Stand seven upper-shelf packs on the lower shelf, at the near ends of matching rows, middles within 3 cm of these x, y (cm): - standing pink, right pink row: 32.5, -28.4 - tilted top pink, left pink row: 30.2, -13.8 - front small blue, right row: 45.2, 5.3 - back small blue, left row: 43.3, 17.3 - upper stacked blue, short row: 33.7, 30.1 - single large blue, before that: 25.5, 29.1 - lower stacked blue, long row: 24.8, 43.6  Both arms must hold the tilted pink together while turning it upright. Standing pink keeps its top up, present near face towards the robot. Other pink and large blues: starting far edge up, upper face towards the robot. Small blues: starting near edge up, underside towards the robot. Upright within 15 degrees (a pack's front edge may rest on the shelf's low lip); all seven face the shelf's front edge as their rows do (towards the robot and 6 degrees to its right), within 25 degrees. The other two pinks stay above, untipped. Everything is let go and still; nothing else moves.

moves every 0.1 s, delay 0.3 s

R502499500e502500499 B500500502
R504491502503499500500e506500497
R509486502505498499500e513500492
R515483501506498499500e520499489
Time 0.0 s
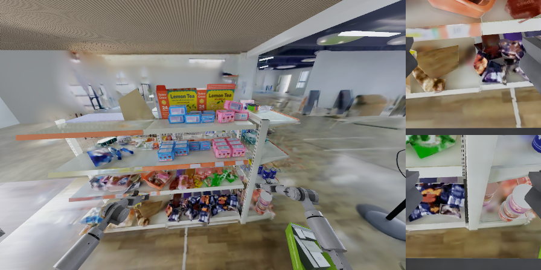C526 R614692413501567574600497501076e619646272 L378707402499569573600502499075e376648262 E500526

R519477501508497498500e526498486
R523472499509496498500e532496481
R523467496510495498500e536493479
R523462494511494497500e541490475
R521458490512493497500e544486473
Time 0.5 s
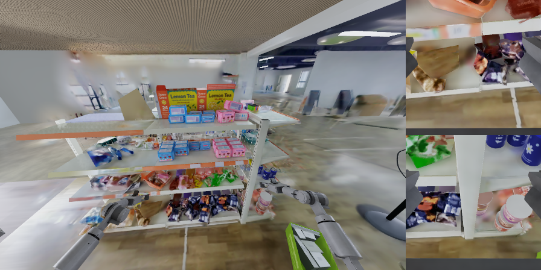C526 R623685411499560580600495504076e630645266 L378707402499569573600502499075e376648262 E500526

R517453488512492497500e547481472
R513450484512492497500e549475471
R507448481512491498500e548470472
R502448478511490498500e548465472
R496448476510490499500e547460475
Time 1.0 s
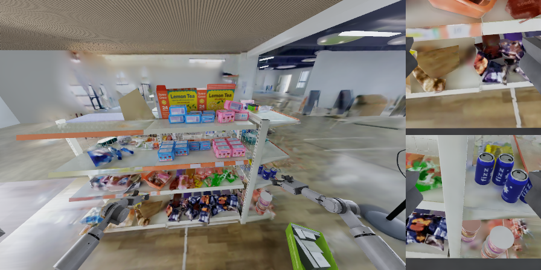C526 R635660405490540591598487517076e655633251 L378707402499569573600502499075e376648262 E500526

R491449473508490500500e546454477
R487452472506490501500e543450481
R484455472505490502500e539447486
R482461471503491503500e536445489
R482467473501493504500e531444494
